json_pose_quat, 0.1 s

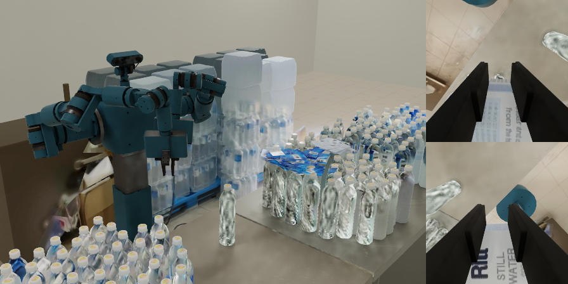R 548 -152 322, -13 13 -98, -66 -75 -1, 23. L 477 -87 326, 10 -17 -98, 66 75 -6, 22. Base. Camera 1811 -996 984, -72 60 -34, 64 77 0
{"right": {"position": [0.548, -0.152, 0.322], "rotation": [0.039, -0.932, 0.349, 0.085], "gripper": 0.023}, "left": {"position": [0.477, -0.087, 0.326], "rotation": [0.077, 0.349, 0.932, -0.063], "gripper": 0.022}, "base": [0.000, 0.000, 0.000]}

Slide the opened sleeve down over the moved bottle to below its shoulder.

{"right": {"position": [0.554, -0.146, 0.321], "rotation": [0.070, -0.927, 0.361, 0.068], "gripper": 0.022}, "left": {"position": [0.485, -0.077, 0.324], "rotation": [0.089, 0.365, 0.926, -0.032]}}
